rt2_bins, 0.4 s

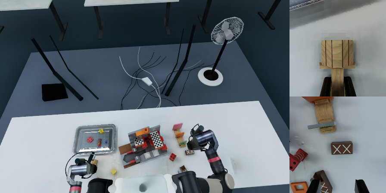R 293 -386 165, 6 4 -100, 1 -100 -4, 48. L 245 398 16, 25 -7 -97, -28 -96 -1, 16. Camera -96 -14 1426, 57 -3 -82, -8 -100 -2

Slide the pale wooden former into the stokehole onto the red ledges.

0 128 128 128 128 128 128 0 128 128 135 128 127 128 255
